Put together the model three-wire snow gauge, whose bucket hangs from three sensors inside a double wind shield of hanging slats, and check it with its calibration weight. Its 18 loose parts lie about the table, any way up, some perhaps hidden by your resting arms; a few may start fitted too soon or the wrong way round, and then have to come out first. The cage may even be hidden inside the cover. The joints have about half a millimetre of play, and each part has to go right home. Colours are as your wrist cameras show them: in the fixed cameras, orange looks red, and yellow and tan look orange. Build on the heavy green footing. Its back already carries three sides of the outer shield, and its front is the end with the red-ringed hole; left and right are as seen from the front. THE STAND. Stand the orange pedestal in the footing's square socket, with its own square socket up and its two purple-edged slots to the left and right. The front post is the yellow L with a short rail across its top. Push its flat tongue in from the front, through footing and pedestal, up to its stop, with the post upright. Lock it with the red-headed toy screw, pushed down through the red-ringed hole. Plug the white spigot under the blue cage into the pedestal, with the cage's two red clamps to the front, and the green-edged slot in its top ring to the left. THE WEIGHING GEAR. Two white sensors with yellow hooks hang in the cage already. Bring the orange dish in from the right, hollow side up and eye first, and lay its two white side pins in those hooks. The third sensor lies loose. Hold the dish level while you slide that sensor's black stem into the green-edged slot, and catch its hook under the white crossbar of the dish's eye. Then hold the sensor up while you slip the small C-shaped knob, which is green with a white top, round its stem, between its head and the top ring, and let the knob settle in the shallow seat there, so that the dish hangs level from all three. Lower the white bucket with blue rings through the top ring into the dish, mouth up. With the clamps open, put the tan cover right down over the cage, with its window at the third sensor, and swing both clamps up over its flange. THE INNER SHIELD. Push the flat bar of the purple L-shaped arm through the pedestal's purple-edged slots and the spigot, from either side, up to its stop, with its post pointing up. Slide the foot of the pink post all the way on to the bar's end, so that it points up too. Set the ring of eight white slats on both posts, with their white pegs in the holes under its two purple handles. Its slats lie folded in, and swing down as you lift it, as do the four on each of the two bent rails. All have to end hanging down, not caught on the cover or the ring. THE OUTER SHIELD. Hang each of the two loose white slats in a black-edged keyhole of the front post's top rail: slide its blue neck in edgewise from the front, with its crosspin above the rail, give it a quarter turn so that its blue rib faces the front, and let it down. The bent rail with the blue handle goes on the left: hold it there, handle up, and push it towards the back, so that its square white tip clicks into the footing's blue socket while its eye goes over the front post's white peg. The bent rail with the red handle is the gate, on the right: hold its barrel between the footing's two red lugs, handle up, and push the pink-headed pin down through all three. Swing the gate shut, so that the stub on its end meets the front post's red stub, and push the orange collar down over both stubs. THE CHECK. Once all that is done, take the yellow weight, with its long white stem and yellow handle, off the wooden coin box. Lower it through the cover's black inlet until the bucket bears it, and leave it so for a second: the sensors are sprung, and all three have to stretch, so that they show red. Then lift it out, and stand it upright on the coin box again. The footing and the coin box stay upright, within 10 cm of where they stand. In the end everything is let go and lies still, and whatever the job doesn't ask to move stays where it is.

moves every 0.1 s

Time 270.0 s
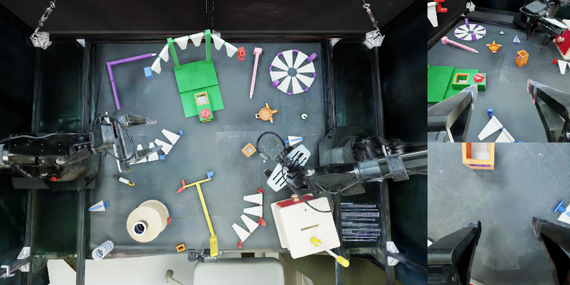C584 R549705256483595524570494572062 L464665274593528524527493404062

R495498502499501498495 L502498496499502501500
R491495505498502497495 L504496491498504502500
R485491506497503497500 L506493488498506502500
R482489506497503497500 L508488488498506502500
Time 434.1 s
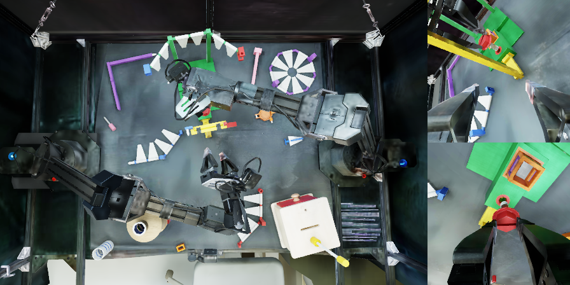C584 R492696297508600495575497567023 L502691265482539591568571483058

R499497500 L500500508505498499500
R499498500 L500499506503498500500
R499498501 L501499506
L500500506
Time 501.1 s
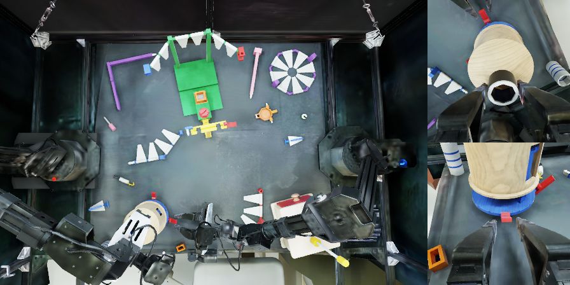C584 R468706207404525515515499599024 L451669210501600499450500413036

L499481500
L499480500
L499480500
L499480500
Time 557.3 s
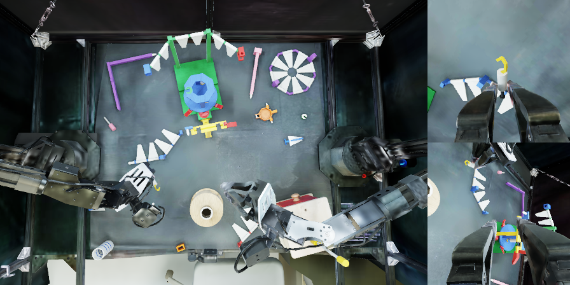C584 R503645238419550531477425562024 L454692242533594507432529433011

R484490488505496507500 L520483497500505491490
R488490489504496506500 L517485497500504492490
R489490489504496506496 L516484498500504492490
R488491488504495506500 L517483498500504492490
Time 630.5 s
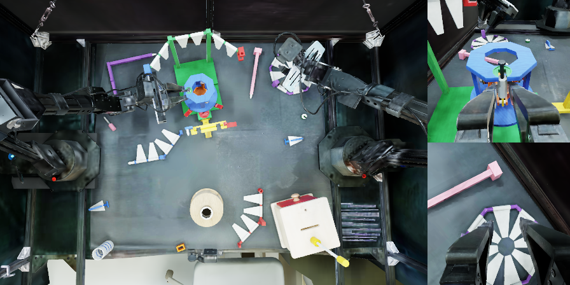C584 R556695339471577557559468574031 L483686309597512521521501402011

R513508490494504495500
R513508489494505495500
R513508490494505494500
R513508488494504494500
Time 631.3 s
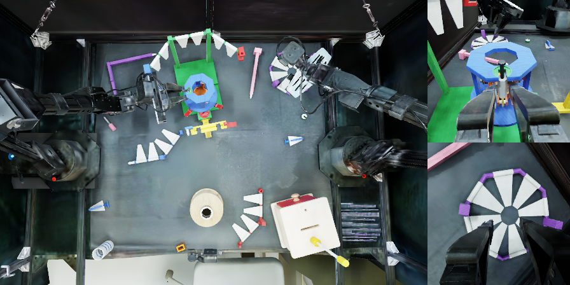C584 R565700331487588547564471572031 L483686309597512521521501402011

R508506489495502496500
R508505489495501496500
R509506486494501495500
R509506484493502495500
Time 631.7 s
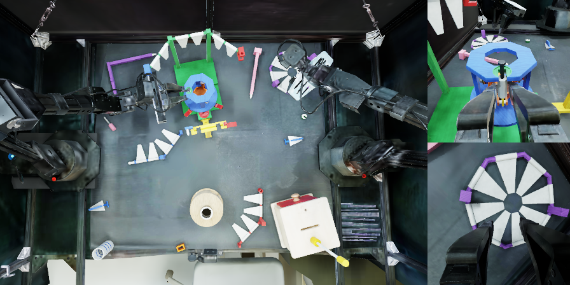C584 R568701328492591541565473571031 L483686309597512521521501402011

R509506483492502495500
R510506483492501495500
R508505486494501496500
R507504486494501496500
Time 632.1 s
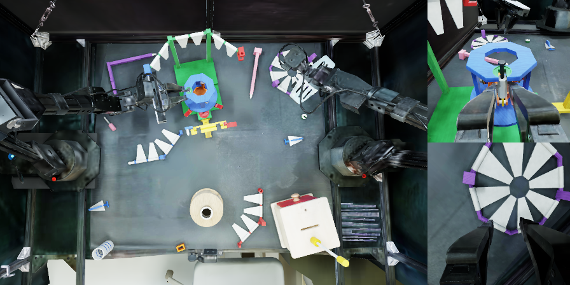C584 R571702323497594535565476572031 L483686309597512521521501402011

R507504484493501496500
R508504482492501495500
R508504482491501495500
R507504482492500496500
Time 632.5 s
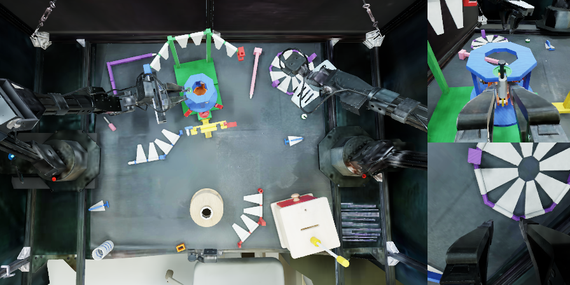C584 R574704317502597525566480572031 L483686309597512521521501402011

R506503485493500497500
R505502485493500497500
R506503482492500496500
R506502482492500496500
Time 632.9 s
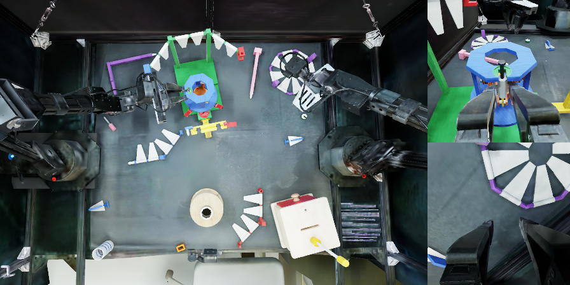C584 R575704312505598517566484573031 L483686309597512521521501402011

R505502483492500497500
R505501484493500497500
R505501485493499497500
R504501487494499497500
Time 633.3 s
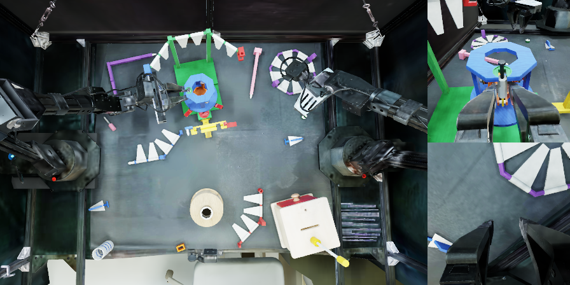C584 R576704307507599509566488574031 L483686309597512521521501402011

R503501488495499498500
R503501489495499498500
R503501489495499498500
R503501490496499498500
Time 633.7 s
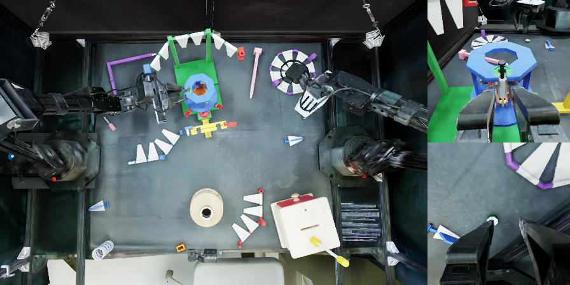C584 R577704304508600504566492574031 L483686309597512521521501402011

R503501491496499498500
R503501491496499497500
R503501492496499498500
R503501492497499498500
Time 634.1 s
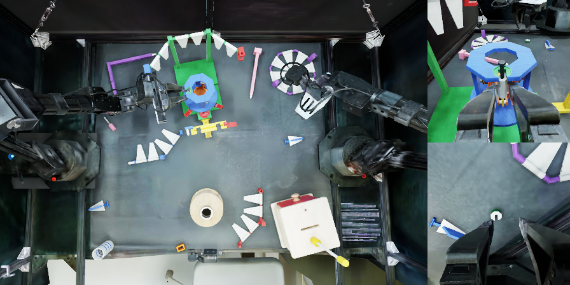C584 R577703302509600501566494575031 L483686309597512521521501402011

R503501493497499498500
R503501493497499498500
R503502493496499498500
R503502493496499498500
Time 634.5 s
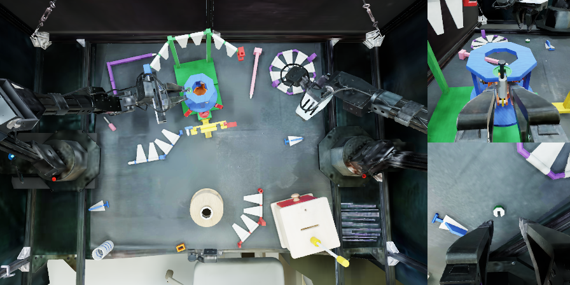C584 R577703300509600499566495575031 L483686309597512521521501402011

R503501493497499498500
R503501493497499498500
R503501493497499498500
R503501493497499498500
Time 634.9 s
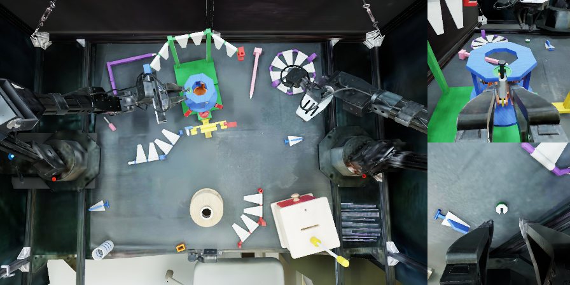C584 R578703299509599496567497575031 L483686309597512521521501402011

R503502493497499498500
R503502494497498498500
R503502496498498498500
R503502497
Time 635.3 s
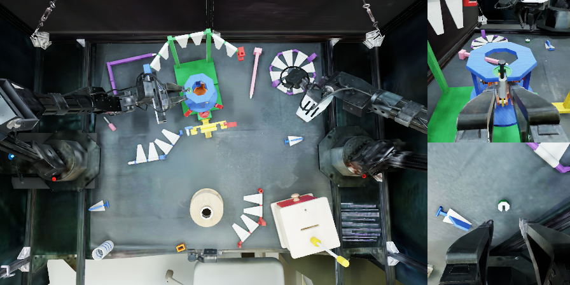C584 R578703298510599494566498575031 L483686309597512521521501402011

R503502497
R503502497
R502502498
R502502499
hold
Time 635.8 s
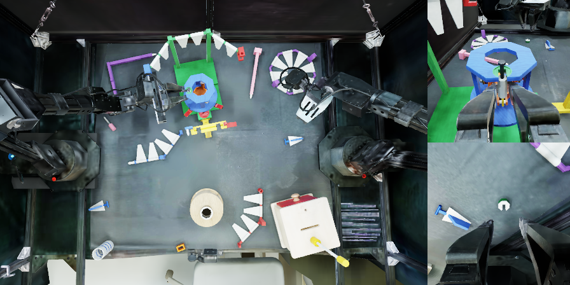C584 R578703297511599494565497576031 L483686309597512521521501402011

hold
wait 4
R500505499
R501509499
R501511499
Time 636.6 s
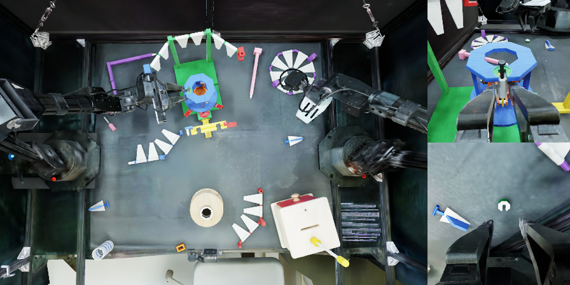C584 R579705297512599493565497576031 L483686309597512521521501402011

R501511499
R500510500
R500509500500501500500
R500508500
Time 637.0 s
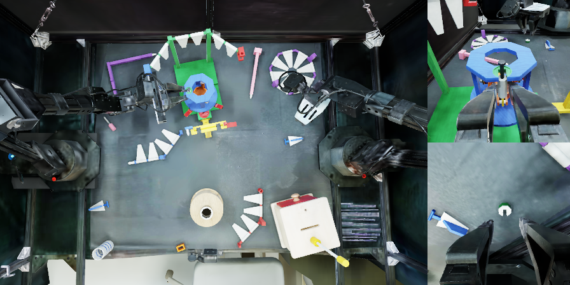C584 R579709296512599493565498576031 L483686309597512521521501402011

R500506500
R500505500
R500506500
R500506500
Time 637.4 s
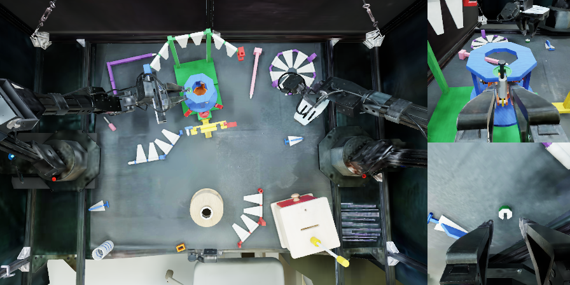C584 R579711296512599493565498576031 L483686309597512521521501402011

R500505500
R500505500
R500505500
R500504500
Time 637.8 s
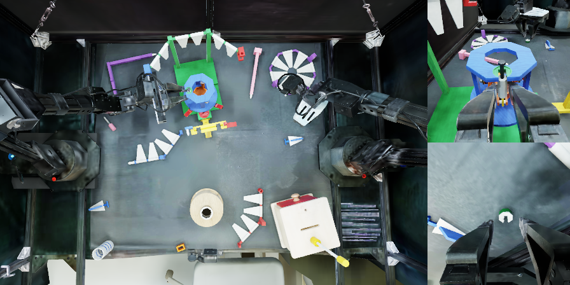C584 R579712296512599493565498576031 L483686309597512521521501402011

R500504500
R501504500
R501504500
R500504500
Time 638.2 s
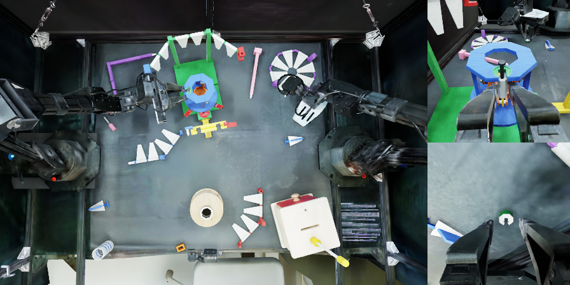C584 R580714296512599493565498576031 L483686309597512521521501402011

R500504501
R501505500
R501505500
R500503500
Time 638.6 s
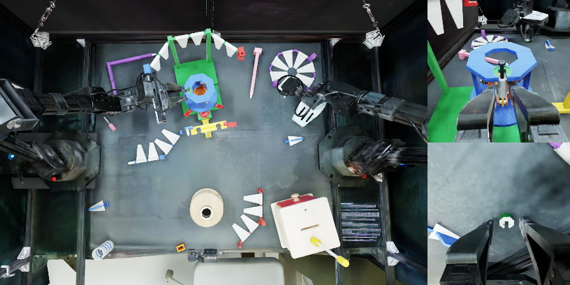C584 R580715296512599493565498576031 L483686309597512521521501402011

hold
hold
hold
R500500501501501500469
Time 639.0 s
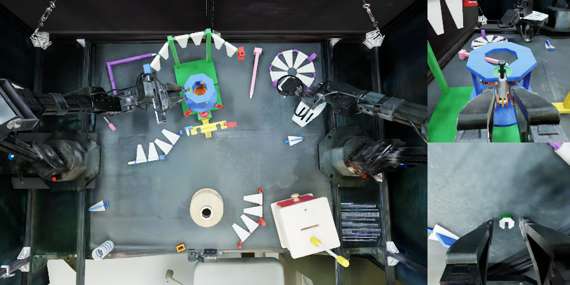C584 R580716296512599493565498576024 L483686309597512521521501402011

R500500500501501500469
R500500500501501500483
R500499500500500501484
R500500500500500500484
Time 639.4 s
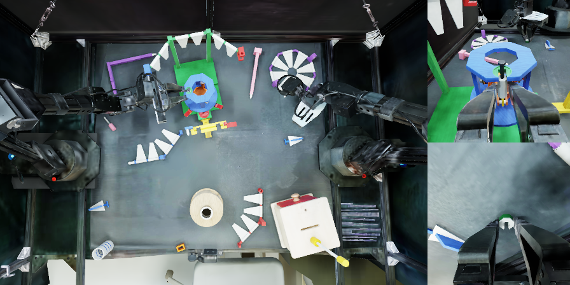C584 R580716296512599493566497575017 L483686309597512521521501402011

R500500500500500500484
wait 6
R500485501
R500470501
R489460508502507501490
R478458516503512502490
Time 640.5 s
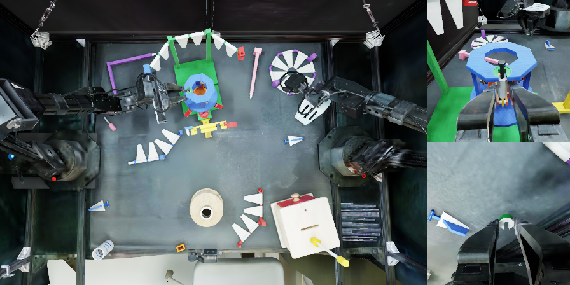C584 R579707296512599493569497572017 L483686309597512521521501402011

R476469516503512502490
R480479513503510501490
R481486511502508501490
R482488511502507501490
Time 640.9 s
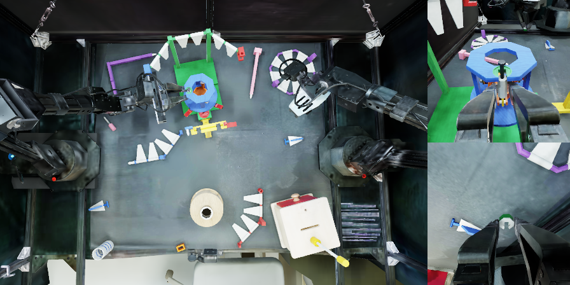C584 R573700300511599494578495562017 L483686309597512521521501402011

R483489511502507501490
R485490509502507501490
R485490509502507501490
R483489510501507501490
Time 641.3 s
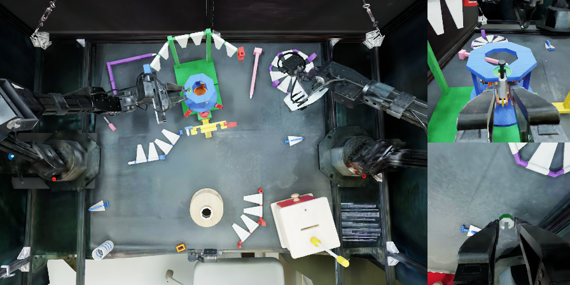C584 R569698303510599495584494555017 L483686309597512521521501402011

R482489510501507501490
R482488510502508501490
R482488510502508501490
R485490509502506501490
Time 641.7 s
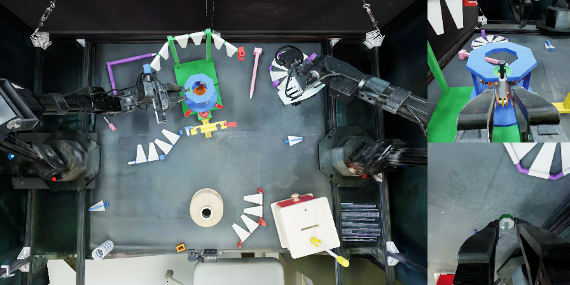C584 R565695305510599495588494546017 L483686309597512521521501402011

R477485512502511502490
R467478515503517502490
R462474516503520502490
R460473516503520502490
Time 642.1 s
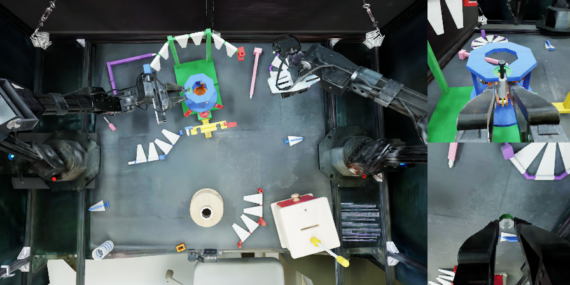C584 R555689309508600495596494526017 L483686309597512521521501402011

R460473515503521503490
R461473514503521503490
R461472512502521503490
R462472510502520503490
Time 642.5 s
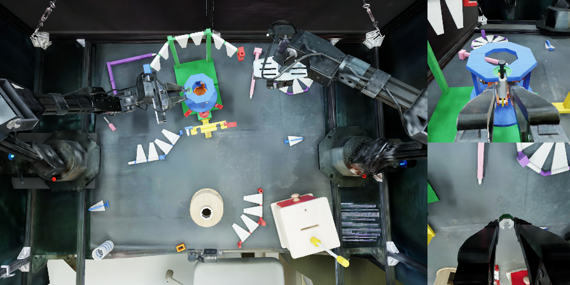C584 R543681313505600496600495498017 L483686309597512521521501402011

R469478508502516502490
R475483506502512502490
R479486505501510502490
R480486504501510503490
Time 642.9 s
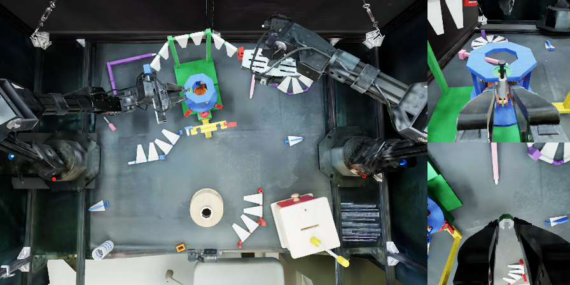C584 R536677315504600496598496483017 L483686309597512521521501402011

R484488503502507502490
R484489503502508502490
R482489503502509502490
R481489504501510502490
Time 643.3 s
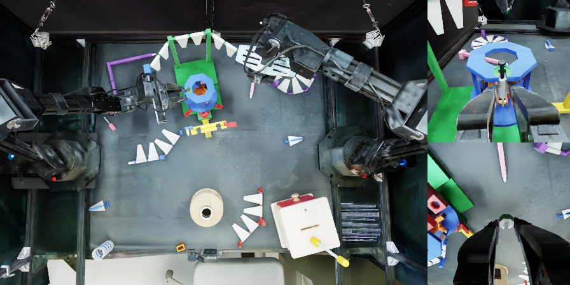C584 R531676315502600496596497471017 L483686309597512521521501402011

R480489504501510503490
R485490503501506502490
R485491503502507502490
R482491503502509502490
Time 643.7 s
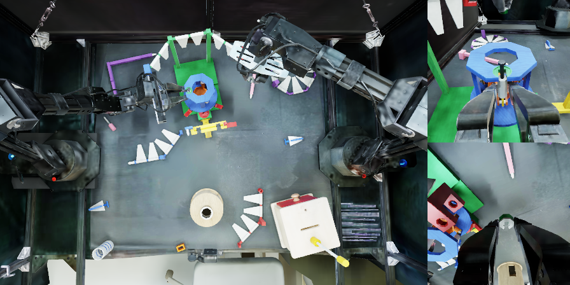C584 R526675316501600495591497460017 L483686309597512521521501402011

R480491503502510503490
R480491503501510503490
R480491503501510503490
R480492502501510503490
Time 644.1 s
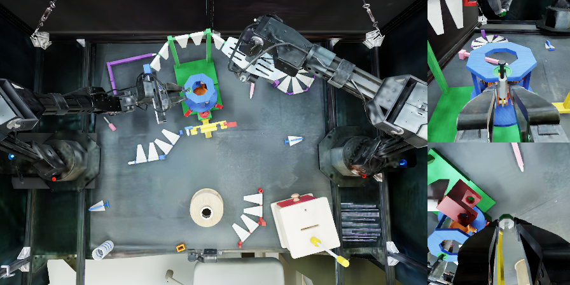C584 R520675316499600495585498448017 L483686309597512521521501402011

R479492501501511503490
R479492501501511503490
R479493501501510503490
R480493501501510503490
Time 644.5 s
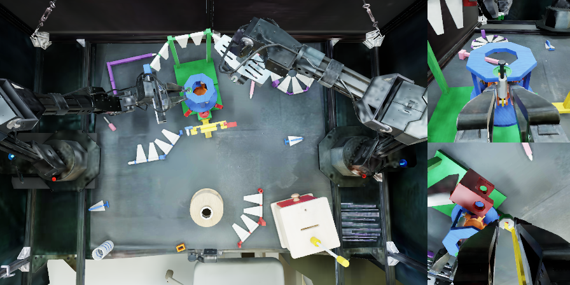C584 R514675316497600495577499436017 L483686309597512521521501402011

R480492500501510503490
R480493500501510502490
R480493499501510503490
R480493499501511503490
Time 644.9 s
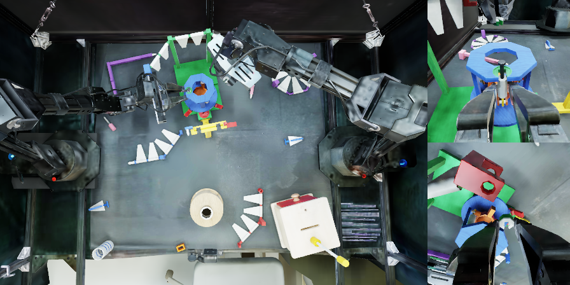C584 R509676315496600495567499426017 L483686309597512521521501402011

R480493499501511503490
R481492499501510503490
R481492498500510503490
R480492498500511503490
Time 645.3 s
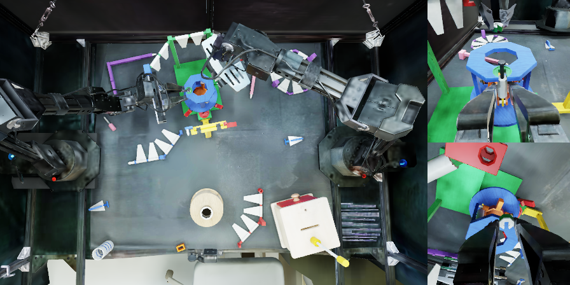C584 R503677315494600495556499417017 L483686309597512521521501402011

R481493498500511503490
R482492498501510503490
R487491499501506503490
R488491499501505503490
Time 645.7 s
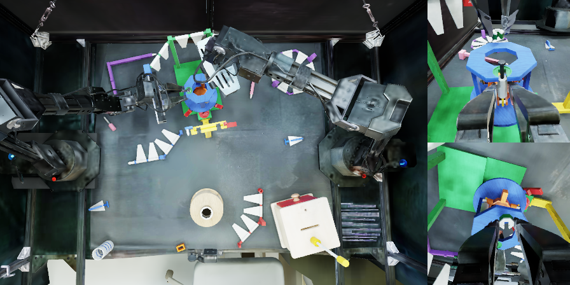C584 R499678314493600495547499412017 L483686309597512521521501402011

R488491499500506503490
R487492499500507503490
R487492498500507503490
R488492498501506503490
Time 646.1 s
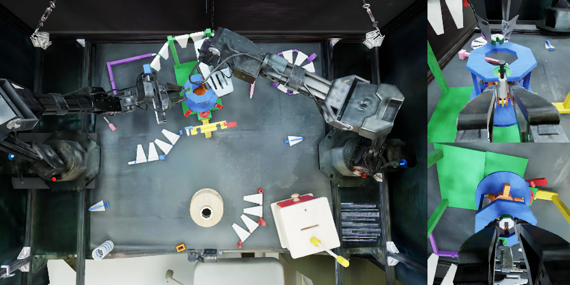C584 R495678313492600495539498408017 L483686309597512521521501402011

R489491498501505503490
R490491498501504502490
R490490499501504503490
R491491499501504502490
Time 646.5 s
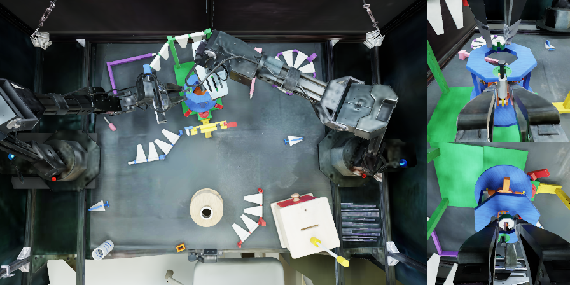C584 R493679312491599495533498406017 L483686309597512521521501402011

R492490499501504502490
R492490499501503503490
R493490499501503503490
R493490499501503503490
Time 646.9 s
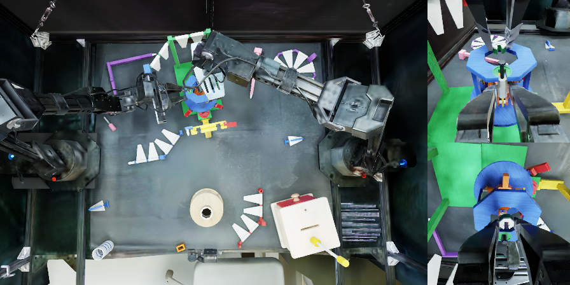C584 R492679312491599495529498404017 L483686309597512521521501402011

R492489499501503503490
R491490499500503503490
R491490499500503503490
R492490499501503503490
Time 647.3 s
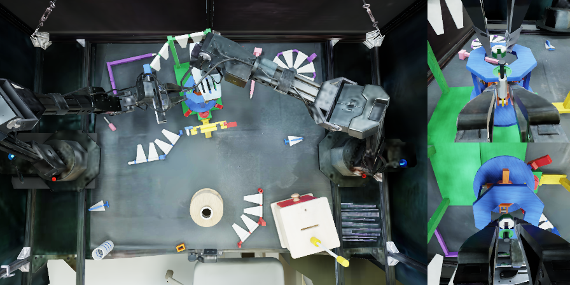C584 R490680311490599495525497403017 L483686309597512521521501402011

R493490498501503502490
R493490498501503502490
R492490498501503503490
R494489499501502503490
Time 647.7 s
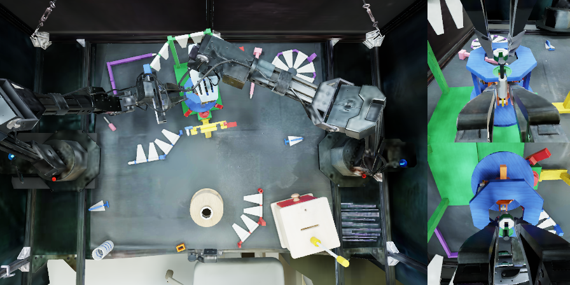C584 R489680311489599495522497402017 L483686309597512521521501402011

R496489500
R496488501
R497488501
R497489501
R497488501
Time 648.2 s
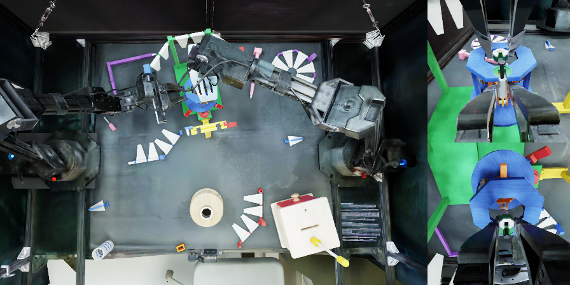C584 R488680311489599495521497402017 L483686309597512521521501402011

R498490501
R499492500
R500493499
R500494499
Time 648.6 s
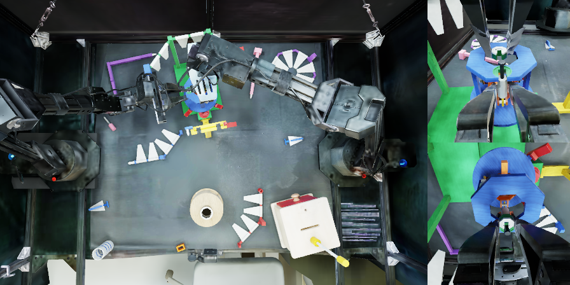C584 R488679311488599495521498402017 L483686309597512521521501402011

R500495499
R500496500
R500497500
hold
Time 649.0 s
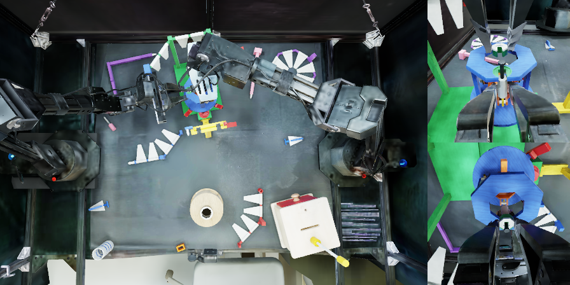C584 R488678311487599496521498402017 L483686309597512521521501402011

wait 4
L500498500
L500497500500500499490
L500496499
L500496499
L500497500
L500497500
L500497500
